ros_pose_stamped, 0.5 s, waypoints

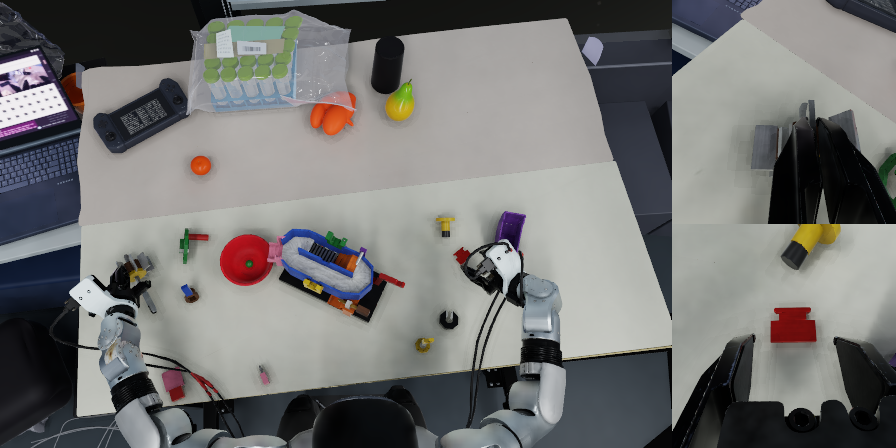R 360 -245 31, 59 48 -65, 62 -78 -2, 47. L 335 454 73, 85 30 -44, 48 -79 38, 3. Camera 64 33 1021, 36 0 -93, -1 -100 -1
right_pose: {position: {x: 0.3596, y: -0.2452, z: 0.0312}, orientation: {x: -0.858, y: -0.295, z: -0.394, w: 0.146}}
right_gripper: {position: 0.0467}
left_pose: {position: {x: 0.3350, y: 0.4540, z: 0.0729}, orientation: {x: 0.784, y: 0.324, z: 0.529, w: 0.026}}
left_gripper: {position: 0.0034}

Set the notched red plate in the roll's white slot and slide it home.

right_pose: {position: {x: 0.3707, y: -0.2373, z: 0.0118}, orientation: {x: -0.854, y: -0.295, z: -0.402, w: 0.147}}
right_gripper: {position: 0.0438}
left_pose: {position: {x: 0.3341, y: 0.4533, z: 0.0710}, orientation: {x: 0.788, y: 0.326, z: 0.522, w: 0.027}}
left_gripper: {position: 0.0000}
